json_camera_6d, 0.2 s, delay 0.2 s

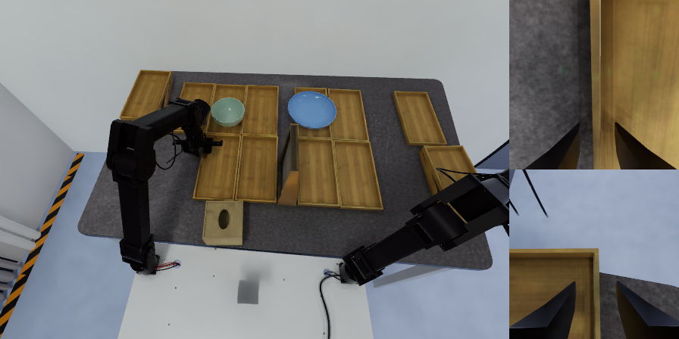R 701 124 761, 67 36 65, 3 86 -51, 31. L -196 -53 973, 2 50 87, 100 4 -5, 25. Camera 834, -1 -50 -86
{"right": {"position": [0.701, 0.124, 0.761], "rotation": [0.746, -0.359, -0.561, 0.029, 0.859, -0.511], "gripper": 0.031}, "left": {"position": [-0.196, -0.053, 0.973], "rotation": [0.064, -0.865, 0.497, 0.998, 0.044, -0.052], "gripper": 0.025}}

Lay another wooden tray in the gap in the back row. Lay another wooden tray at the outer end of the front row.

{"right": {"position": [0.701, 0.124, 0.761], "rotation": [0.745, -0.359, -0.562, 0.028, 0.859, -0.511], "gripper": 0.032}, "left": {"position": [-0.196, -0.058, 0.964], "rotation": [0.064, -0.864, 0.500, 0.998, 0.045, -0.050], "gripper": 0.027}}
